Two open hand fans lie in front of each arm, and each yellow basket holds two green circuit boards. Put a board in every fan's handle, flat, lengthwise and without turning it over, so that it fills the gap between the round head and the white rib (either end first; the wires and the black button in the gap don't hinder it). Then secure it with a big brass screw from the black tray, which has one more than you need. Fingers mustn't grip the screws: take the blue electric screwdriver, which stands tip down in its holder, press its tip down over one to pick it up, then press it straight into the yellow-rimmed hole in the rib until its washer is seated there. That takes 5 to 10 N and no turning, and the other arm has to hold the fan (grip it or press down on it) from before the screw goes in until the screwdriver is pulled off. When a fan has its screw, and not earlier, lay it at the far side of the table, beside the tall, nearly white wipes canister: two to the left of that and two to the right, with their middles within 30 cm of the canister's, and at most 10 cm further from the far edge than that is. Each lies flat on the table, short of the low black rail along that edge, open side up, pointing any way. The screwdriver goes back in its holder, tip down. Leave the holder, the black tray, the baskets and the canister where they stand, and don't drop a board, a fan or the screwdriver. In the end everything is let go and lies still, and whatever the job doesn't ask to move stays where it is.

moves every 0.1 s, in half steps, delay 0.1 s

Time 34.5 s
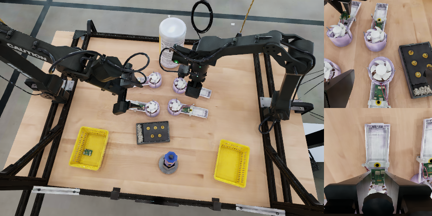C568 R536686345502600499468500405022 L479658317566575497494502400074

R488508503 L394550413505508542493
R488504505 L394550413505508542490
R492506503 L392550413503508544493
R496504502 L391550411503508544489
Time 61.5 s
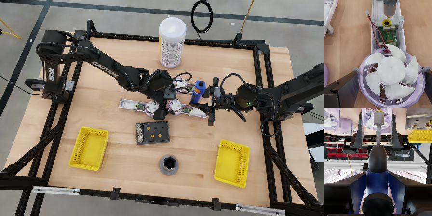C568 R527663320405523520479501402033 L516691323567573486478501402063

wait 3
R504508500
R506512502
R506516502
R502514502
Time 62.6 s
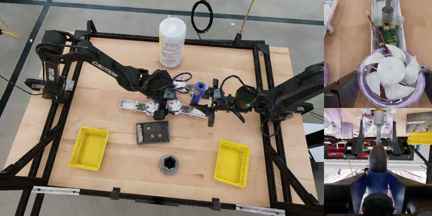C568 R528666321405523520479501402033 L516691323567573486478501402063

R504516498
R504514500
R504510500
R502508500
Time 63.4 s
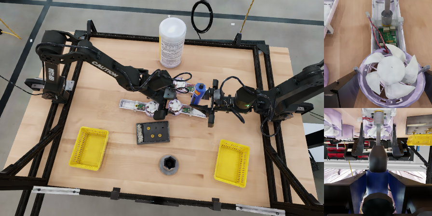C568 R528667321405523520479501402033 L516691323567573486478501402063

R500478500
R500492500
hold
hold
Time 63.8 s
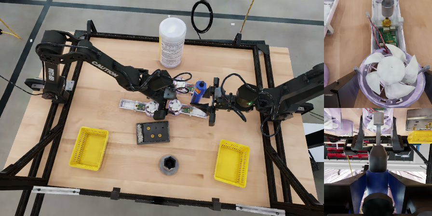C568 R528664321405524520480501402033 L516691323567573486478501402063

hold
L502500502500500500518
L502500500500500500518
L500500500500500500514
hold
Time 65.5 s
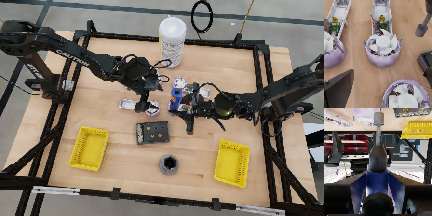C568 R504658310405523520480502402033 L496676326569570485478501402077

R401496457 L376492555499502492500
R423504465 L389490572499502492495
R438510472500498502490 L399492579500502494500
R465528486 L419492572500502494495
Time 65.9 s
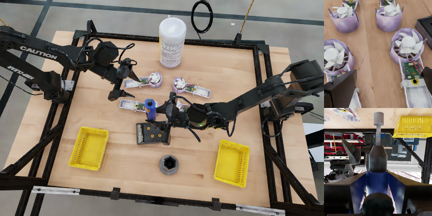C568 R485659302405523519481502402033 L473674338573566483477501403071

R483536493 L434494565
R496526498 L453496545500502496500
R498508500 L466496532
L485498513
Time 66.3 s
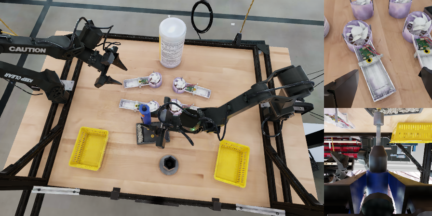C568 R482665300404523518482502402033 L461672350575563482476501403067

L494500504
hold
hold
hold
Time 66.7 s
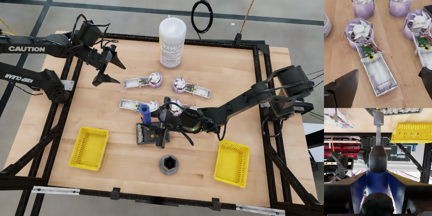C568 R482665300404523518482502402033 L459672351575563482476500403067

R502502502
R502502500
R502510502
R500514500
R502518500
R502516498
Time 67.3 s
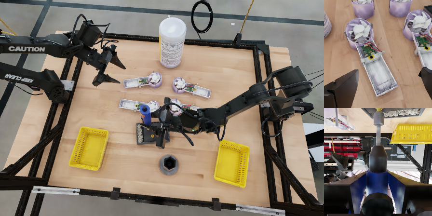C568 R482666300404523518482502402033 L459672351575563482476500403067

R502512500
R504512500
R502510500
R502506500
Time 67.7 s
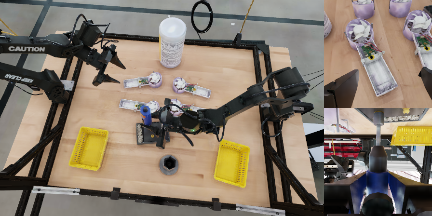C568 R482668301404522518482502402033 L460672351575563482476500403067

R500492502
R498480500
R498474502
R500470498
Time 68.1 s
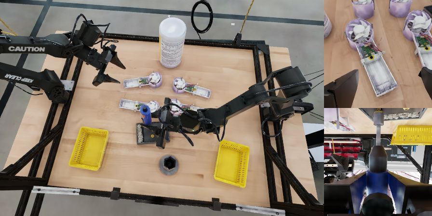C568 R482666301404523518481502402033 L460672351575563482476500403067

R487466521500504500490
R475464542498506500490
R454478583500510500490 L506516502498486504500
R436492611500514502490 L512532503498472506500
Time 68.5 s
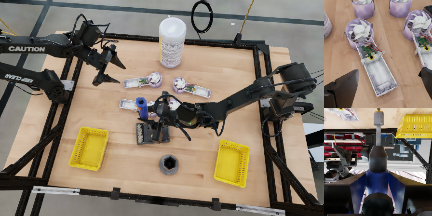C568 R478660307405523521478501402033 L460673351575563482477500403067

R443500630500516502490 L516550505499460510500
R460502639500518500490 L517554507501456512500
R488502639500518500490 L514552503499464510500
R508502634500516500490 L512546503499470508500
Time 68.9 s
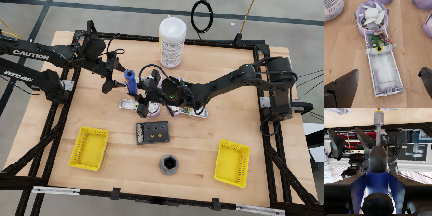C568 R469660332408522532468501405033 L463682352573569502503500400067

R518506611502512500490 L512540503498480506500
R516506589500510500490 L510540503500484506500
R512514559500506500490 L510536501500490502500
R507522542 L510534499
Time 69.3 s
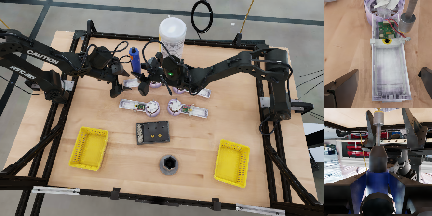C568 R472661354411522540459501409033 L465690352569571512516500401067

R503516520 L504520502
R502508504 L500508500
L498502500500500502461
L498502500500500502461
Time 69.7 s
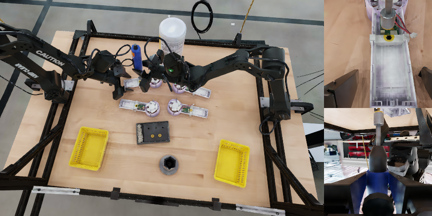C568 R472663357411522540459500409033 L466693353569571513518501402061

L500500500500500500473
L502498500500500500488
L500500500500500500488
L500500500500500500488
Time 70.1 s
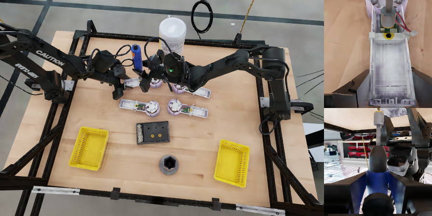C568 R473663357411522540459500409033 L466693352569572513518500402040

hold
hold
hold
hold
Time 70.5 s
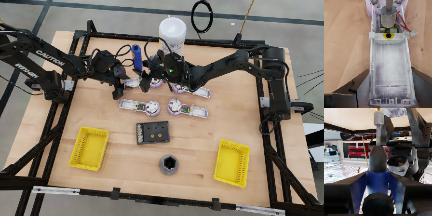C568 R473663357411522540459500409033 L466693352569572513518500402040

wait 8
R498506498
R496512494
R496516494
R498514498
R500512500
R502514500
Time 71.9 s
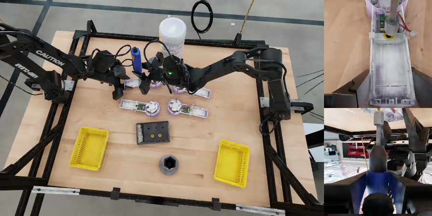C568 R472665356411522540459500409033 L466693352569572513518500402040

R502514498
R502518500
R504522500
R506524498
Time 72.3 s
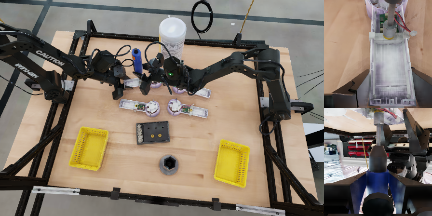C568 R472667356411521540459500409033 L466693352568572513518500402040

R504518498
R504514500
R500500502
R496486502
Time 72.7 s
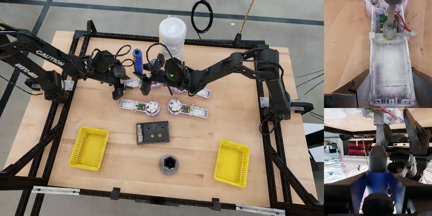C568 R473667356411519540459500409033 L466693352568572513518500402040

R496478500
R498474500
R500480498
R500490500
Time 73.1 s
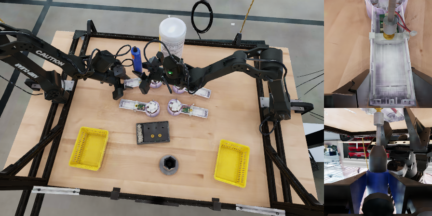C568 R472664357411522540459500409033 L466693352569572513517500402040

hold
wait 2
R498490474500494500490
R496482446500488500490
R491486400500476500490 L501478508500492500490
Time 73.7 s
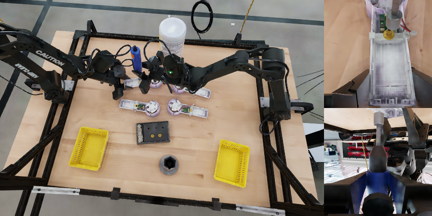C568 R472663354410522538461500408033 L466693352569572512517500402040

R487496373502466498490 L501454514500484500490
R496502360502462498490 L504458534500458498490
R508504359502462500490 L505478548498438498490
R528504364500462500490 L506492556498428498490
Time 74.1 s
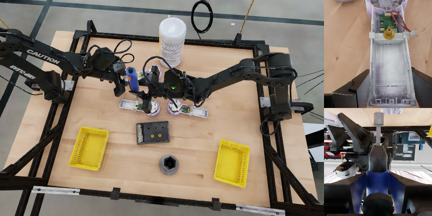C568 R470661328404523517483501401033 L466687357565572525535501406040

R542502365500460500490 L506496558498426498490
R553502378500462500490 L504502550498434500490
R558502392500466500490 L505502546500442500490
R550504418500474500490 L502514534500456500490
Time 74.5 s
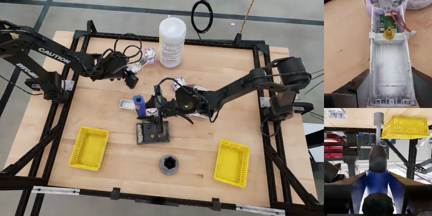C568 R479661303403522491509500400033 L467687367546572552575500434040

R541506433500480500490 L502522526500466498490
R527516458500488500490 L503528514500482498490
R518526473500492500490 L504528506500494498490
R507518487 L500520502
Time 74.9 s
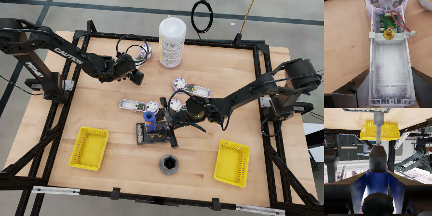C568 R486663291405522479522500402033 L467691371535571561586501450040

R504508494 L500506500
L502500500500500500522
L500500500500500500522
L500500500500500500517
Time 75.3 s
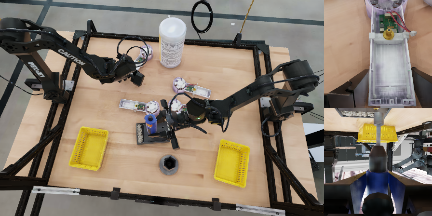C568 R487665290405522478523500403033 L468693372535571561586500450051

hold
hold
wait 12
L498470494
L491442489
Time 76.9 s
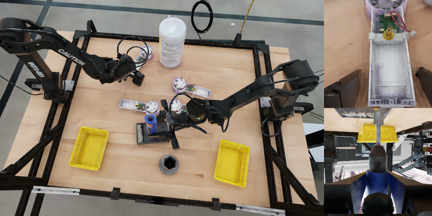C568 R487665290405522478523500403033 L468692371535571561586500449061

R498496500 L489426457504522496500
L487428429505544492500
L490456413507564489500
L490484411507572487500
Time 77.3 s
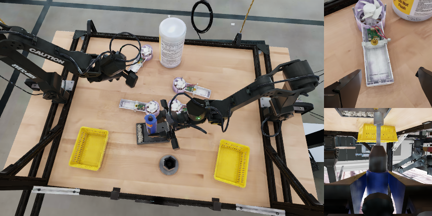C568 R487665290405522478523500403033 L466679362549568554575498434061

L489500409507574487500
L491500408509574487500
L492500410509572487500
L490500413507570485500
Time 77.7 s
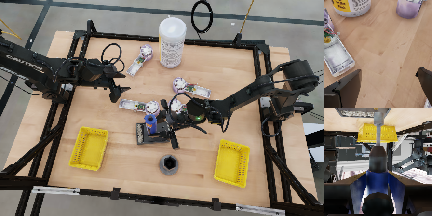C568 R487665290405522478523500403033 L464678344575561525533497406061

L490498422507560487505
L491500432505552490505
L494502450504538494500
L495504464502528496500
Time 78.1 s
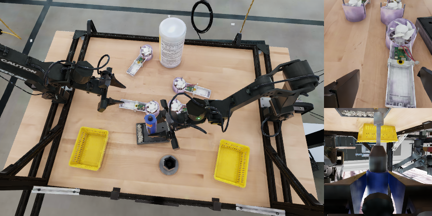C568 R487665290405522478523500403033 L462678330584554494494499400065

L497504480502514498500
L498502494
hold
hold
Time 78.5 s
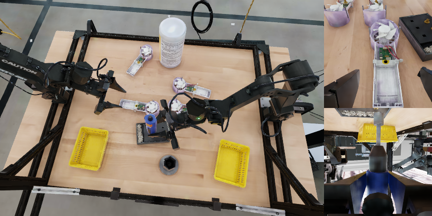C568 R487665290405522478523500403033 L462678326584553487484500401065

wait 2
R500504504 L500508500503500516500
R500508506 L498514500506500534500
R500512504 L502526500506500534500
R500512502 L504540500504500528500
